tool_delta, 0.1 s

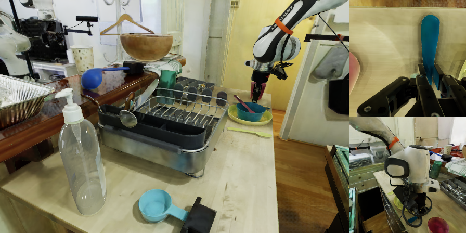R 398 361 877, 0 100 0, -39 0 -92, 14. Camera 378, 1 45 89, 100 -2 0

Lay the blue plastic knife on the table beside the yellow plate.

R499499502500499500486
